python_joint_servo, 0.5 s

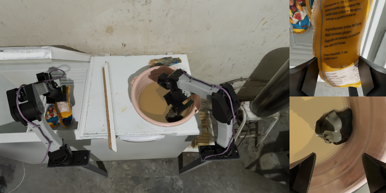R joints 42 114 90 -79 9 101, 238 -176 439, -6 -27 -96, -84 -50 19, 87. L joints 20 114 64 -19 5 13, 363 523 337, 36 3 -93, 10 -100 0, 68. Camera -172 21 1338, 48 -3 -88, -4 -100 1
right.servo_j([0.731, 1.995, 1.566, -1.373, 0.165, 1.769])
right.gripper.move(0.087)
left.servo_j([0.343, 1.996, 1.115, -0.336, 0.092, 0.232])
left.gripper.move(0.068)

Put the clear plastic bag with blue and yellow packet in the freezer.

right.servo_j([0.733, 2.002, 1.470, -1.266, 0.164, 1.769])
left.servo_j([0.334, 2.080, 1.142, -0.297, 0.081, 0.216])
left.gripper.move(0.027)
